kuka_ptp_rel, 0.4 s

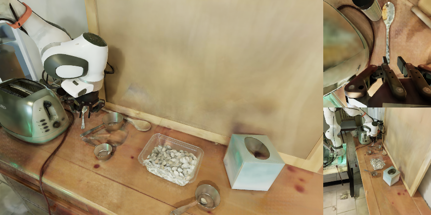R joints -23 5 11 -135 26 132 108, 487 -35 60, 1 37 -93, 66 -70 -27, 28. Camera 78 -567 528, 75 34 -57, 44 -90 4

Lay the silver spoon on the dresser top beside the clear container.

PTP_REL {A1 0.50, A2 3.12, A3 1.08, A4 -1.34, A5 10.75, A6 5.58, A7 -7.68}
GRIP(22.9)
